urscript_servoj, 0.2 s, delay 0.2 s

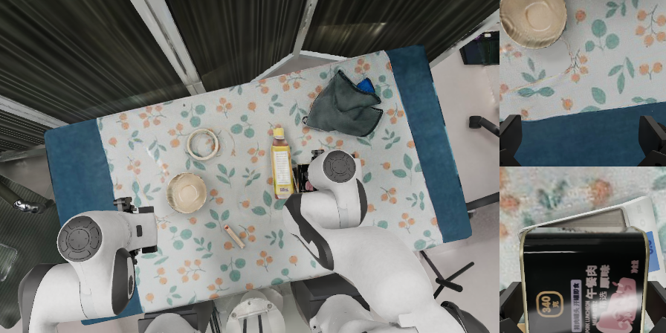R joints 6 4 -1 -154 1 157 53, 412 -214 75, -1 0 -100, -100 6 1, 85. L joints 0 -41 0 -154 1 113 45, 328 250 300, -1 1 -100, -100 0 1, 85. Camera 353 -18 1321, 9 -1 -100, -11 -99 0
servoj([0.1134, 0.0611, -0.0257, -2.6798, 0.0119, 2.7371, 0.9233]) # right
rq_move(0) # right
servoj([-0.0045, -0.7076, 0.0065, -2.6964, 0.0088, 1.9771, 0.7784]) # left
rq_move(0) # left

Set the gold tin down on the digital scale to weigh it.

servoj([0.1143, -0.0386, -0.0263, -2.7614, -0.0448, 2.8030, 0.9777]) # right
